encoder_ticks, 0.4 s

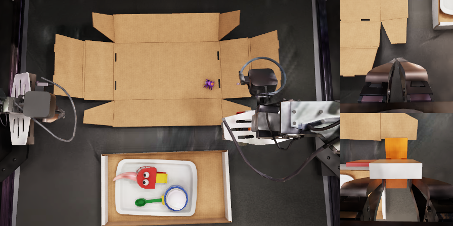R joints -3 -5 31 2 66 83, 8 -172 119, -6 -1 -100, 5 -100 1, 30. L joints 27 -39 69 -15 37 35, 64 270 85, 0 -43 -90, -100 0 0, 0. Camera -10 5 717, 12 0 -99, 0 -100 0
2011,1989,2398,2075,2795,2990,30,2357,1607,2829,1876,2466,2450,0

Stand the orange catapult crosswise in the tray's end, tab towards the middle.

2126,2041,2333,2073,2796,3121,0,2357,1607,2829,1876,2466,2450,0
